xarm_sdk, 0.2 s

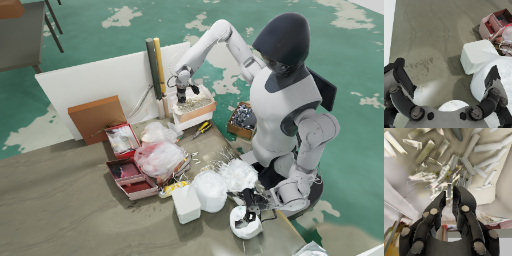R 379 -442 182, 10 -1 -100, 7 100 0, 11. L 457 347 294, 92 -25 -30, -26 -97 0, 121. Camera 718 625 1186, -24 -62 -74, -93 38 -2
right.set_servo_cartesian([379.5, -442.4, 182.1, -179.9, 5.5, 176.0])
right.set_gripper_position(74)
left.set_servo_cartesian([456.6, 346.6, 294.4, -179.3, -72.7, -15.8])
left.set_gripper_position(850)

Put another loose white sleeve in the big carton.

right.set_servo_cartesian([379.8, -438.6, 189.8, -179.9, 5.4, 175.9])
right.set_gripper_position(225)
